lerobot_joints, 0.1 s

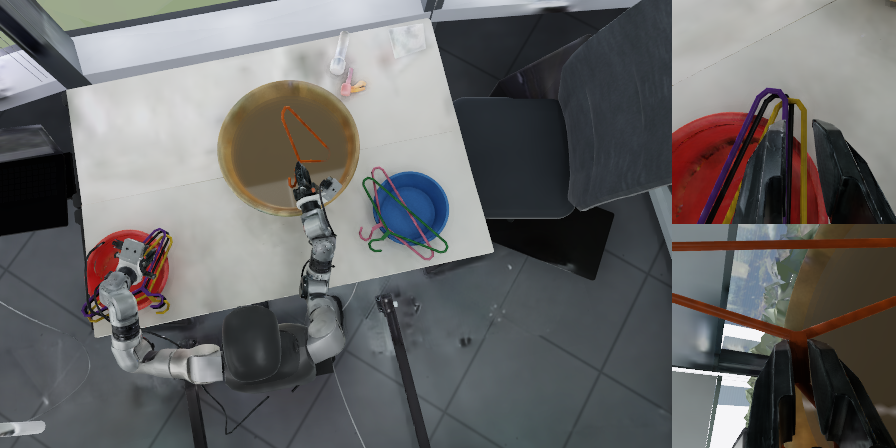R joints -53 0 -29 -8 79 35 -48, 444 -158 241, 99 6 -12, -10 -32 -94, 10. L joints -28 74 16 -9 -30 71 -55, 318 271 181, 63 -33 -70, -50 -86 -5, 16. Camera 25 -171 1478, 20 -4 -98, -20 -98 0
{"right_j1.pos": -53.1, "right_j2.pos": 0.3, "right_j3.pos": -29.4, "right_j4.pos": -8.2, "right_j5.pos": 78.8, "right_j6.pos": 35.4, "right_j7.pos": -48.4, "right_grip.pos": 12, "left_j1.pos": -28.2, "left_j2.pos": 74.0, "left_j3.pos": 16.3, "left_j4.pos": -9.2, "left_j5.pos": -30.4, "left_j6.pos": 70.7, "left_j7.pos": -54.5, "left_grip.pos": 18}

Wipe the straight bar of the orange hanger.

{"right_j1.pos": -52.9, "right_j2.pos": -3.0, "right_j3.pos": -24.3, "right_j4.pos": -9.0, "right_j5.pos": 75.9, "right_j6.pos": 39.1, "right_j7.pos": -45.6, "right_grip.pos": 0, "left_j1.pos": -28.2, "left_j2.pos": 74.0, "left_j3.pos": 16.3, "left_j4.pos": -9.2, "left_j5.pos": -30.4, "left_j6.pos": 70.7, "left_j7.pos": -54.5, "left_grip.pos": 20}
